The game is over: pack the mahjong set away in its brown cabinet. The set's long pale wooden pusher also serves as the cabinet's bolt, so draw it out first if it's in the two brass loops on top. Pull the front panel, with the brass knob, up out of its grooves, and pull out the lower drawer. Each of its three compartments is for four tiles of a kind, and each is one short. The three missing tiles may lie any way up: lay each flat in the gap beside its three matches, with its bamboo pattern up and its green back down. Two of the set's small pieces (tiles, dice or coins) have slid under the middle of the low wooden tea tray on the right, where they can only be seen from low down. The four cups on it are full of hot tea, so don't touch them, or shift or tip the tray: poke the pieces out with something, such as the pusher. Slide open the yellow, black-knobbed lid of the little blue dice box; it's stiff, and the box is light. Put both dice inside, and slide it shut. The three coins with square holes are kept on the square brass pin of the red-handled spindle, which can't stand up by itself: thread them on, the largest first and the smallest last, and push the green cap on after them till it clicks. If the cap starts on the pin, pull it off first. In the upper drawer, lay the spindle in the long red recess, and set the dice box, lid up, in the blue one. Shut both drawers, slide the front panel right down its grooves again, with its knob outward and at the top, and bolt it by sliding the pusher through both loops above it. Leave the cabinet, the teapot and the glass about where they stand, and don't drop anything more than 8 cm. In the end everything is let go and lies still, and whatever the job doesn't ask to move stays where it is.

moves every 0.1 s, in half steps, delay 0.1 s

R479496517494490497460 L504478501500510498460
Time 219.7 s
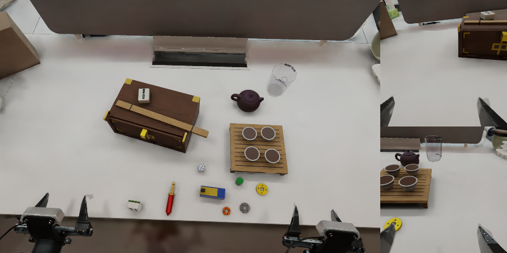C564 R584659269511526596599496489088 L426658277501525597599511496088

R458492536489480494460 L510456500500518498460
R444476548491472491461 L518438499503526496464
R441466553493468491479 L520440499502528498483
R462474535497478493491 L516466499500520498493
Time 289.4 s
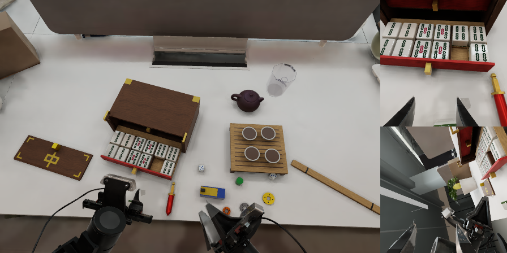C564 R512641267434499575471593476043 L465666281516562576597502478042

L495498467519490493500
L496500475517490493500
L496504471517490495500
L494508471515492494500
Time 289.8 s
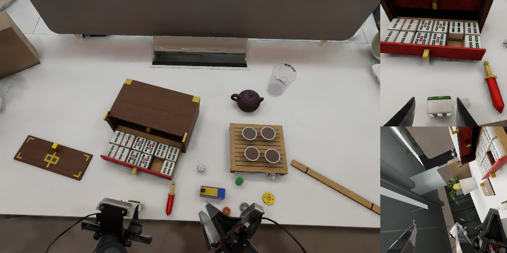C564 R512641267434499575471593476043 L465668273516554583598502480042

L493504479513490494500
L495500483511492494500
L494500487509492495500
L494500489509494497500
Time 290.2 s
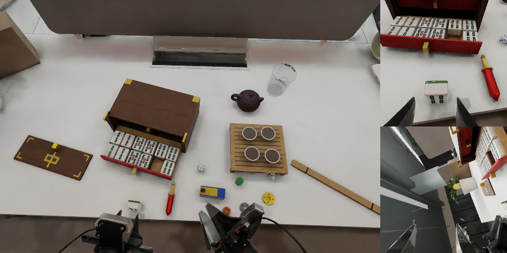C564 R512641267434499575471593476043 L465670267515547587598501482042

L494502489509494497500
L494502489509494497500
L495500491509494497500
L495498495507494497500
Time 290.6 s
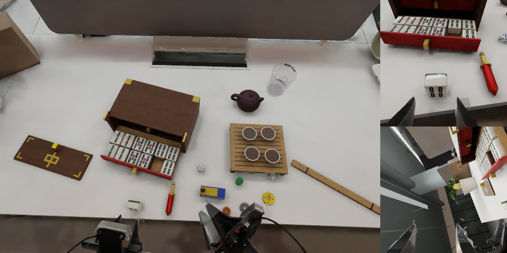C564 R512641267434499575471593476043 L465671264515544588599501483042

L494498499504494499500
L494496501
L493496503
L495496503
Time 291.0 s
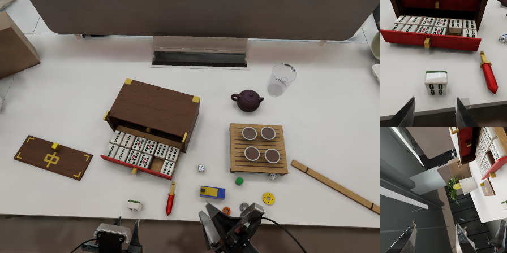C564 R512641267434499575471593476043 L465671263514543589599501484042

L498494502
L498496502
hold
hold
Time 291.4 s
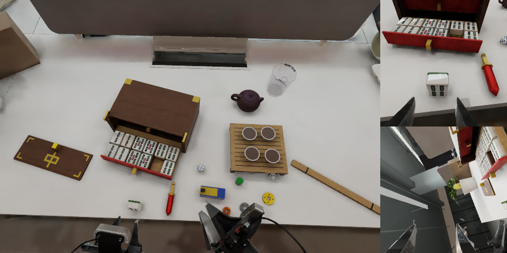C564 R512641267434499575471593476043 L464671264513542590599501485042

hold
L503518521
L506534537500502498500
L514536537501506496500
L521516522501508494500
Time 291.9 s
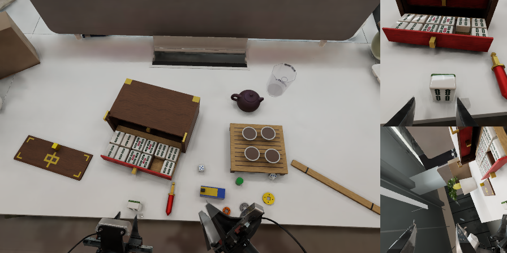C564 R512641267434499575471593476043 L463675268511542590599502487042

L516508515501506496500
L510512516
L508512511
L509508507500506498500
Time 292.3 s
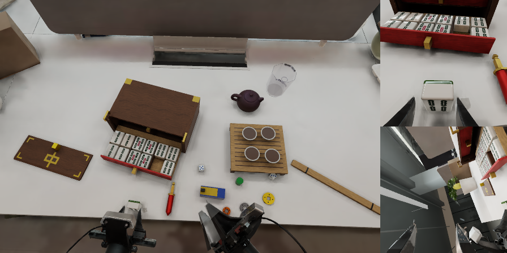C564 R512641267434499575471593476043 L465678272512542590599501487042

L506506503
L506502499
L504502499498504500460
L504502499498504500460
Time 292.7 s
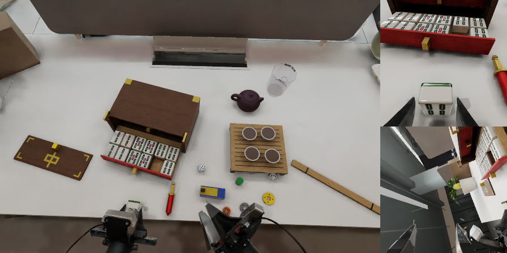C564 R512641267434499575471593476043 L465678272513541590599500486037

L504502499498504500469
L504502499498504500469
L502502498498502500469
L500480498
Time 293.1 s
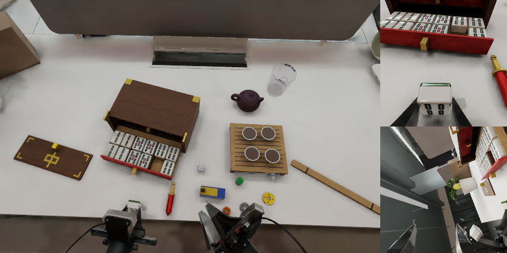C564 R512641267434499575471593476043 L466678272514541590599500485032

L500458498
L498470498
L494496497
L496504499
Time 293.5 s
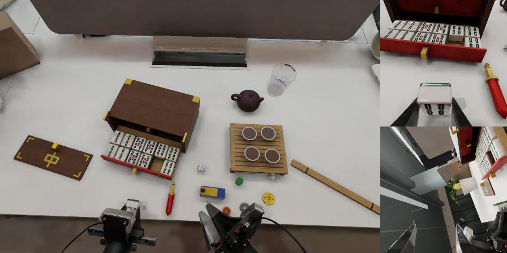C564 R512641267434499575471593476043 L466673272515542590599499484032

hold
hold
L500496502
L500496502
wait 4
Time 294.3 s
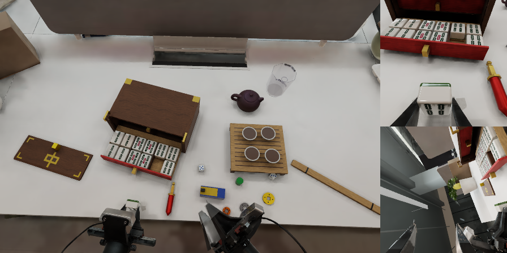C564 R512641267434499575471593476043 L466674272514542589599500484032

L505492505500508514490
L513484510500514528490
L516484513498520538490
L515488510497522544490
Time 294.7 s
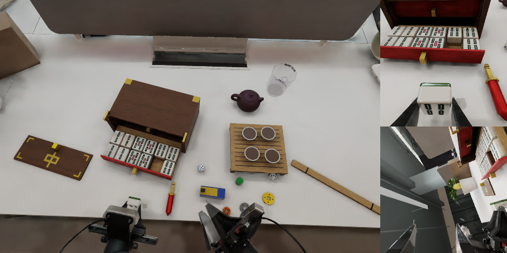C564 R512641267434499575471593476043 L467670274514543589598509480032

L513490508497524544490
L515490508495524542490
L515492510495524542490
L515494510495524542490
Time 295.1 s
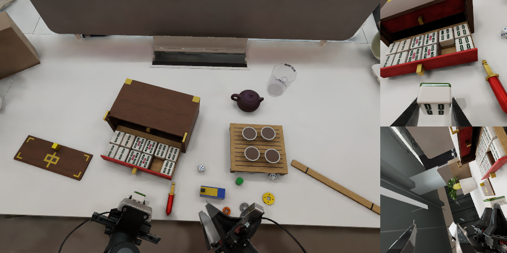C564 R512641267434499575471593476043 L470667276514547587589532468032

L513498510495524542490
L513500510495526542490
L513500510496526540490
L515500510496526540490
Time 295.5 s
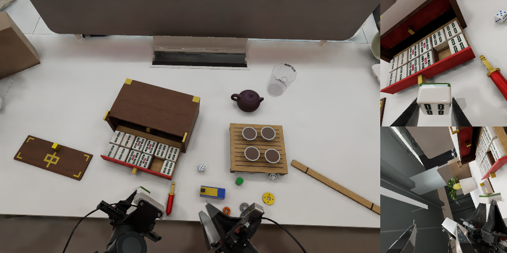C564 R512641267434499575471593476043 L472665279513552585574552457032

L515502510496526540490
L513502510496526540490
L513504510494528538490
L512502512494528538490
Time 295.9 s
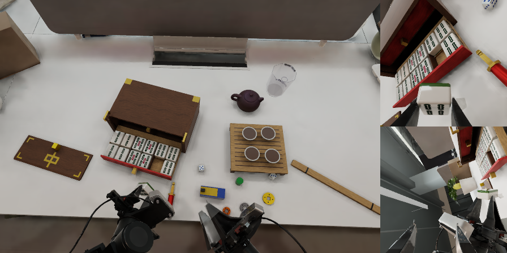C564 R512641267434499575471593476043 L474665282512556582552567447032

L512504512494530538490
L511504510494530536490
L511504510494530536490
L513502510494530536490
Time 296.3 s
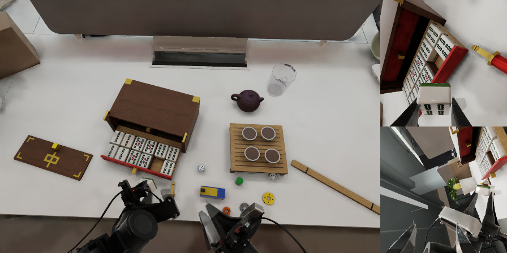C564 R512641267434499575471593476043 L476664284512561578527574438032

L511502510494530536490
L511502510494530536490
L508504511494532536490
L508504511493532533490
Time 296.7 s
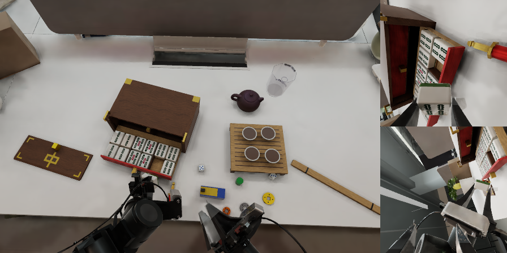C564 R512641267434499575471593476043 L478664287511565575499576435032

L509504509493534531490
L509502509493534531490
L509502509493534533490
L509502509493534533490
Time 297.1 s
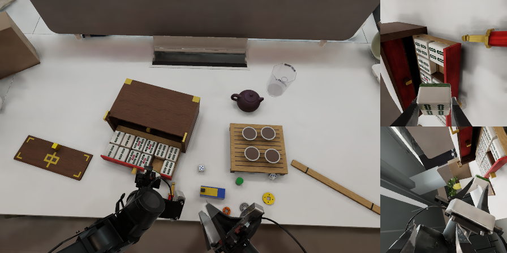C564 R512641267434499575471593476043 L479663290511570571472571435033

L507504507493534531490
L507504507493536529490
L507502509491536529490
L507502509491536529490
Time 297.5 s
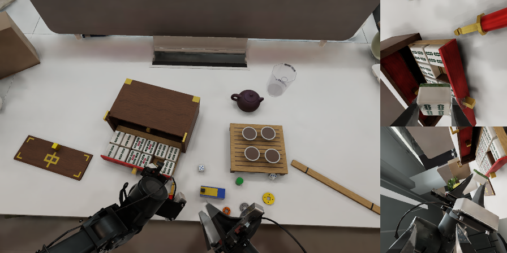C564 R512641267434499575471593476043 L480663293511574567447561441033

L505502507491536529490
L503504507491538529490
L503502507492538527490
L505502507492538527490
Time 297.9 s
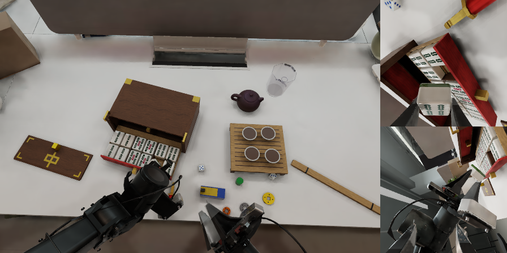C564 R512641267434499575471593476043 L480662296511578562426548453033

L505504507492540527490
L503504507492540525490
L501504504492540525490
L503504505490540525490
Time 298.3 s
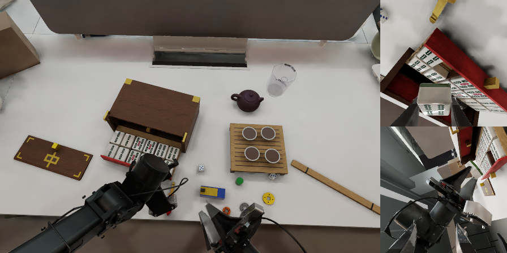C564 R512641267434499575471593476043 L481662298511581557411533470033

L501508504490542523490
L499510504490542523490
L501514504490542523490
L503514505491542521490
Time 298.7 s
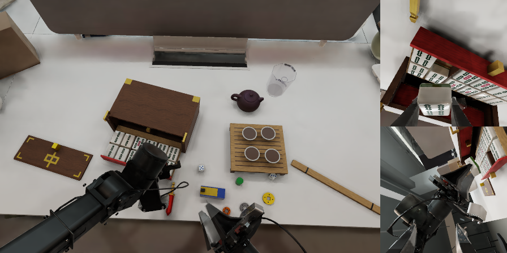C564 R512641267434499575471593476043 L480662301511585551402518491033

L502516502491540517490
L500516500494538515490
L502514498494530513490
L502512500492530513490
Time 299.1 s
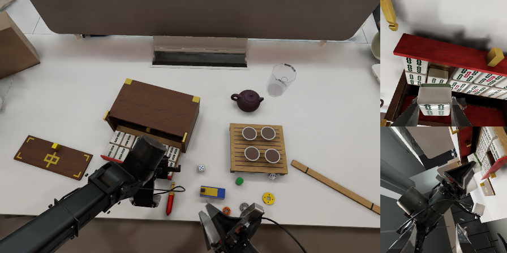C564 R512641267434499575471593476043 L480665303511588547401507512033

L502514500492532513490
L500514498492528511490
L501510494493518505490
L503504492496510501490
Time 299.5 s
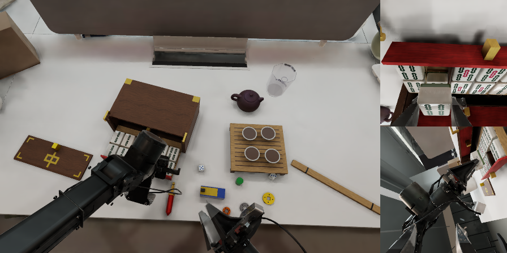C564 R512641267434499575471593476043 L480666304511590543404500526033

L503504492496506499490
L503504492
L503504492
L503504492
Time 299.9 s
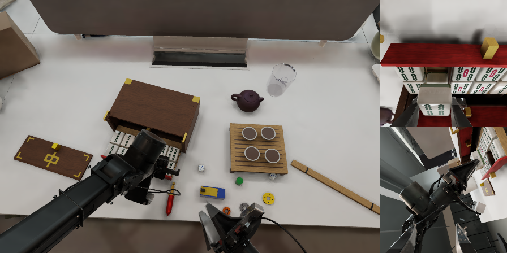C564 R512641267434499575471593476043 L480667304512590542404499528033

L501502494
L501502496
hold
hold
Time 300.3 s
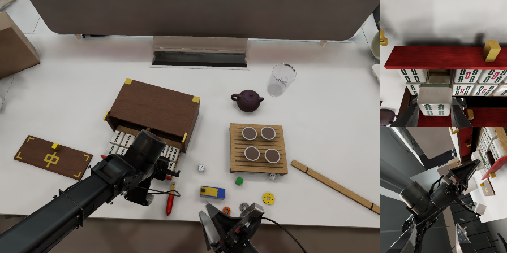C564 R512641267434499575471593476043 L480667303513590541405500530033

hold
R500502502505494493500 L498506500
R501506504510488487500 L498512500496500499490
R502510502513484484500 L500518500
R500510500515484482500 L500520498
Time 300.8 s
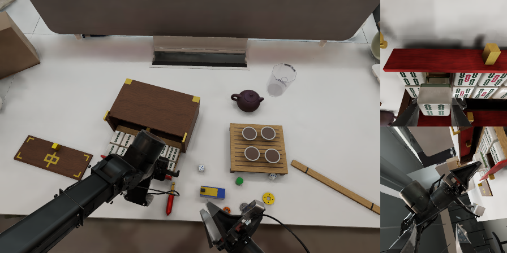C564 R513642268431500573477595478043 L480668303513591539405500530033

R500506502517484482500 L500520498
R500506502517484484500 L502522500
R500506500517484484500 L504520503
R500506500517482484500 L504520503
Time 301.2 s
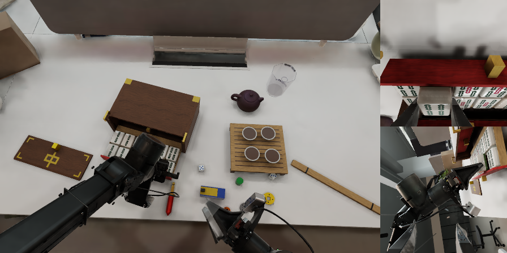C564 R514644269425502566489598484043 L480672303513591539405501530033

R502506502517482484500 L498514500
R500506502517484484500 L494510497
R500502502517484484500 L496504499
R500504502517484484500
